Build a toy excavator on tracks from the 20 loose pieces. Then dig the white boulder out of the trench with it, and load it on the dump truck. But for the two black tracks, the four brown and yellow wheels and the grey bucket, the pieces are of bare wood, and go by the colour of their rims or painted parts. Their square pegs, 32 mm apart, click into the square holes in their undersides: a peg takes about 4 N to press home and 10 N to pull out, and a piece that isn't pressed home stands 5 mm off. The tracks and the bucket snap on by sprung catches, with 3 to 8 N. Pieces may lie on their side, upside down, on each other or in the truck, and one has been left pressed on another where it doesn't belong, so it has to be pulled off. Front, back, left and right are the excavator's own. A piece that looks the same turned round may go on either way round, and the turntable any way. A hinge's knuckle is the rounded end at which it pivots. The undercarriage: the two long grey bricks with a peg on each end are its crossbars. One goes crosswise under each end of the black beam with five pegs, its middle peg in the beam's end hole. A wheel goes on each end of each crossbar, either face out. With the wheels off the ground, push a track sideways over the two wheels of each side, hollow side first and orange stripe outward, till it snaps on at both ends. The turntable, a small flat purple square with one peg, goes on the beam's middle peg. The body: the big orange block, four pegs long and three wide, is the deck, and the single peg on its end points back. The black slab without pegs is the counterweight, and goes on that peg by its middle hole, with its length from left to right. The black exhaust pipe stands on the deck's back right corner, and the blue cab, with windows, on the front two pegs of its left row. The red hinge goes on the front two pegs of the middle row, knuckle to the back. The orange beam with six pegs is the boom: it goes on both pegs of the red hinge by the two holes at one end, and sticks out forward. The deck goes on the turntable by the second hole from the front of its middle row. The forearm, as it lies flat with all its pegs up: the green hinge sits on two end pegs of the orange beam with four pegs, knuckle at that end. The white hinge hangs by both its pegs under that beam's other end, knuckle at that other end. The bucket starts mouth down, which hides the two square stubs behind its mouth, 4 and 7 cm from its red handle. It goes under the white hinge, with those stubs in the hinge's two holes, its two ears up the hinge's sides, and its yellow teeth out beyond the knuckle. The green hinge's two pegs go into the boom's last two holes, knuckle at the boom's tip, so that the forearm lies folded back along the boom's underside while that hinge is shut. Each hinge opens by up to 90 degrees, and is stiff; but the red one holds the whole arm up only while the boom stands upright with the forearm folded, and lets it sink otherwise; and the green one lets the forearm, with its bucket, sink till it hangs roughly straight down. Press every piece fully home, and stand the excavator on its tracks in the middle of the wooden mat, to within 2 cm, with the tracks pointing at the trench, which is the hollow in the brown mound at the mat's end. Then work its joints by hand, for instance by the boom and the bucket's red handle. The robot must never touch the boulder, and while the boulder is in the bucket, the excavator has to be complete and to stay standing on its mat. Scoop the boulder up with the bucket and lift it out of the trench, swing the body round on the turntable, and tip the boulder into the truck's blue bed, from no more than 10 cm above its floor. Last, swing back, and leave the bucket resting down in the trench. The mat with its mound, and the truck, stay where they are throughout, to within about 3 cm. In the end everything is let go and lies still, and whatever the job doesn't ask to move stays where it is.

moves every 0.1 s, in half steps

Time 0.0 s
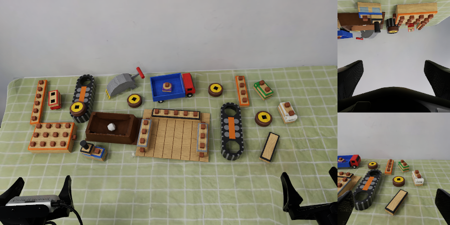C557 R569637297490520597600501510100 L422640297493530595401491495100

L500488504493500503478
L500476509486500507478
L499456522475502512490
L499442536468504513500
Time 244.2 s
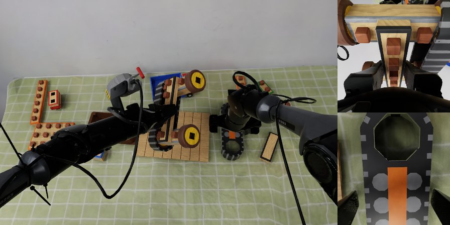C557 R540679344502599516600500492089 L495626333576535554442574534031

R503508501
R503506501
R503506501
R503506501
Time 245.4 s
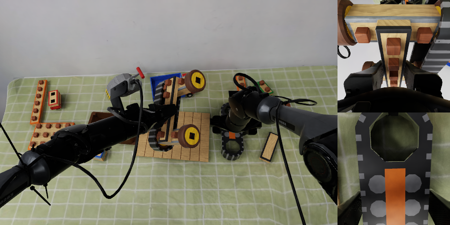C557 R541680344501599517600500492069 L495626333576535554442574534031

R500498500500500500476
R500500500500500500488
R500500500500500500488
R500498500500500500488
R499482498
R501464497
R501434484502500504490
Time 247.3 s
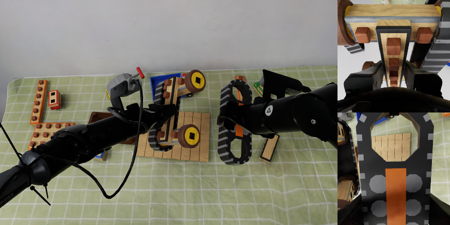C557 R529623321463583541591542496063 L495626333576535554442574534031

R418390499526490545490
R425422519521492536490
R439448526517494527490
R455466527513496518490
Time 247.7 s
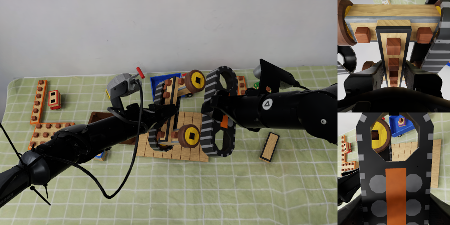C557 R519614323448572546582557503063 L495626333576535554442574534031

R464480526510496513490
R468482522509498509490
R473484517508498507490
R475488514508498507490
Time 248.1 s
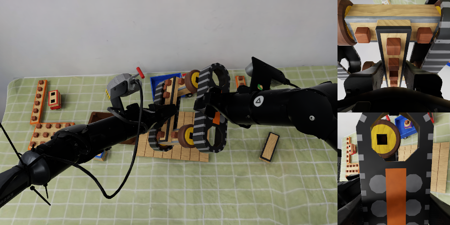C557 R516615325446570546581559505063 L495626333576535554442574534031

R477490513507500506490
R477494513505498506490
R480496509504500505490
R484496508
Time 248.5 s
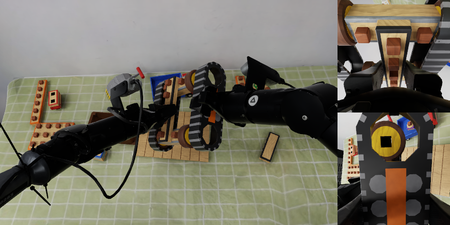C557 R514615326445569547580560506063 L495626333576535554442574534031

R487492506
R491492504
R494492505
R494492505
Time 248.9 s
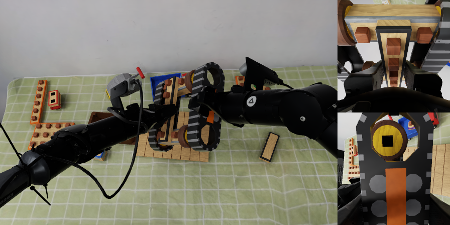C557 R513615326445569547580560505063 L495626333576535554442574534031

R494492505
R493492503
R495494503
R496494502
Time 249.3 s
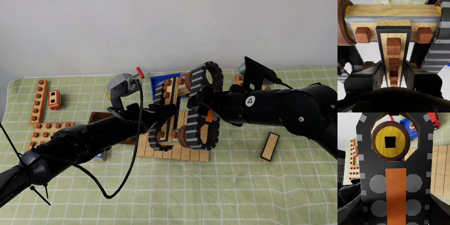C557 R513615327444568548579561506063 L495626333576535554442574534031

R499494503
R498494501
R498496501
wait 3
R496502502502496499490
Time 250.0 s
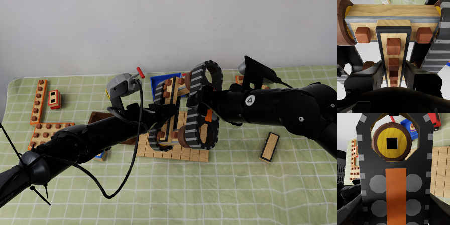C557 R512614327444568548579561506063 L495626333576535554442574534031

R495506503503494496490
R491510504503494496490
R490510502
R492506502
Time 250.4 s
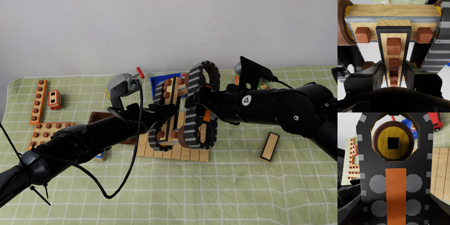C557 R511616327444568548580559509063 L495626333576535554442574534031

R496504500
R497504499
hold
hold
hold
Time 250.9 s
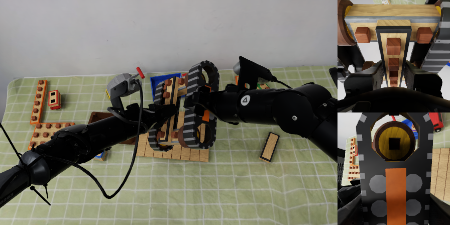C557 R511616328444568548580559509063 L495626333576535554442574534031

hold
hold
hold
hold
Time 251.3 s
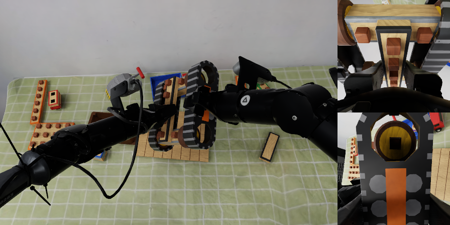C557 R511616328444567548580559510063 L495626333576535554442574534031

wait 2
R500504496498502501490
R498504496
R499504498
hold
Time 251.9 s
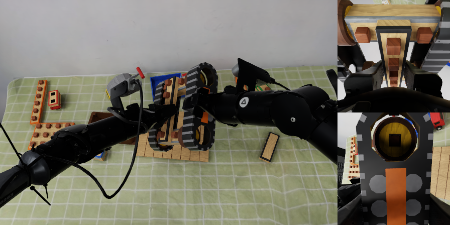C557 R510616327444568547580560509063 L495626333576535554442574534031

hold
hold
hold
R501498502499504498490
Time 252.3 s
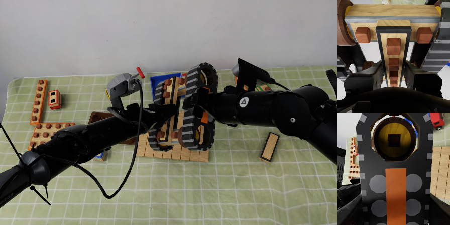C557 R510617327444568548579560509063 L495626333576535554442574534031

R501498502497506499490
R501498502
R499498503
R495500504
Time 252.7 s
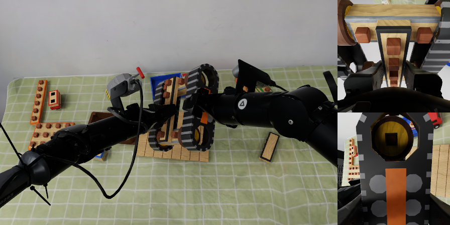C557 R510617327445568548580560505063 L495626333576535554442574534031

R494502505
R494502507
R494502507
R496502506
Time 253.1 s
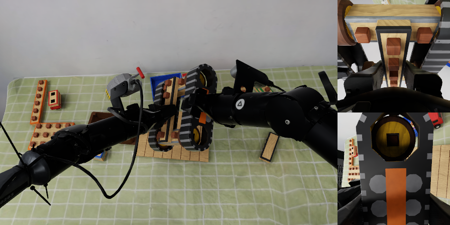C557 R510618328445568548580560506063 L495627333576536554441574534031

R497500504
hold
hold
R495506504 L505494497501502497490
R494512505502498499490 L508490494502504495490
